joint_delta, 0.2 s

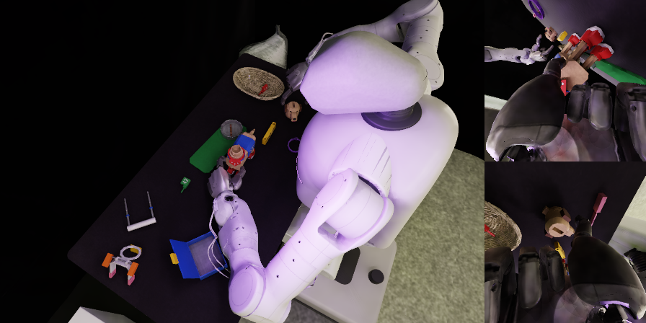R joints 115 -81 -52 103 -124 -7 21, 339 -327 77, -1 0 -100, -83 -56 0, 84, tips -62 -46 201, -61 -148 201, -26 -77 96, -5 -81 91, 14 -87 80. L joints 32 -55 22 96 -82 -24 12, 381 83 76, 7 -87 -49, 100 8 0, 55, tips -48 64 200, -49 131 199, -22 72 103, -2 75 100, 16 82 87. Camera 62 534 1045, 27 -43 -86, -85 -53 0

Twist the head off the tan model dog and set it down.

R500500500500500500500503t500499500i500501500m500500500 L498504498494498498504484t500499500i500500500
